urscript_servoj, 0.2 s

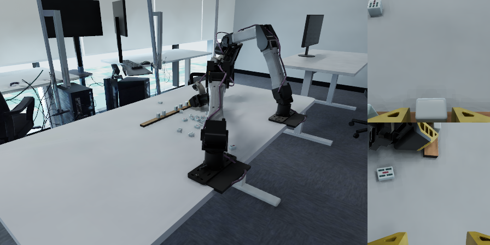R joints -13 118 104 -72 -41 -109, 422 -303 146, 20 62 -76, 96 2 27, 38. L joints -57 152 114 -2 -52 -33, 449 -136 23, 92 4 -39, 4 -100 -1, 26. Camera -396 932 476, 60 -70 -39, -76 -65 0
servoj([-0.2343, 2.0611, 1.8098, -1.2575, -0.7073, -1.9033]) # right
rq_move(153) # right
servoj([-0.9865, 2.6524, 1.9936, -0.0394, -0.9062, -0.5736]) # left
rq_move(185) # left

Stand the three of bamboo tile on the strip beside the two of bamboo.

rq_move(151) # right
servoj([-0.9863, 2.6458, 1.9834, -0.0218, -0.9002, -0.5645]) # left
rq_move(172) # left
